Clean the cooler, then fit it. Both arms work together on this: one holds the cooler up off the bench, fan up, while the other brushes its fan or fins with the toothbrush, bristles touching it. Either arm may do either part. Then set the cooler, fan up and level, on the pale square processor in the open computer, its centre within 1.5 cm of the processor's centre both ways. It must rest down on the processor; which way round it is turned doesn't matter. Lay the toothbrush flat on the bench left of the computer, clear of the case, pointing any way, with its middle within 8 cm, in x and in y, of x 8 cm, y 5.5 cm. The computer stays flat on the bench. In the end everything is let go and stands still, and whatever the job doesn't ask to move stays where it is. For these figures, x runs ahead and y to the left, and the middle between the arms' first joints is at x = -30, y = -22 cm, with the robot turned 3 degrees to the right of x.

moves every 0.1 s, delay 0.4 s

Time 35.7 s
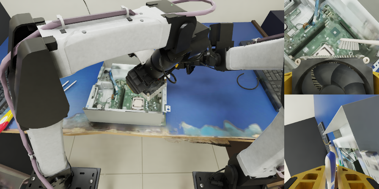C552 R523600372419536547519591463012 L500596339472587541575493565082

R531491492491506488490 L490506502498526504490
R532491484490506487490 L490507500497526505490
R524487492497504490490 L493504498497520504490
R525483491499504490490 L494504498497520503490
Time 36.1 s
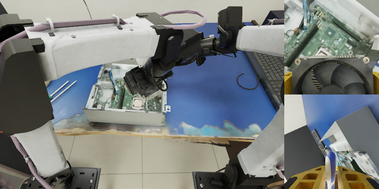C552 R532598374426552543525580446012 L499601341480586547587493550082

R527483484495505489490 L493505502498521502490
R522482487498504491490 L493503501498517502490
R523482485498503490490 L486505504499516504490
R526485479494503489490 L484507507501516504490
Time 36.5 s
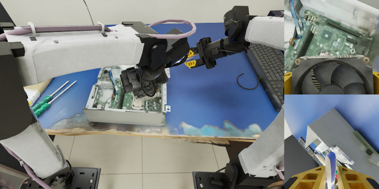C552 R540602367434567535529565429012 L497604342487586549596497529082

R522486483496502491490 L485505506501512503490
R524487481496502490490 L479507509502510505460
R527489477492503488490 L481508511503511504460
R523488487496503490490 L492503503502512502460
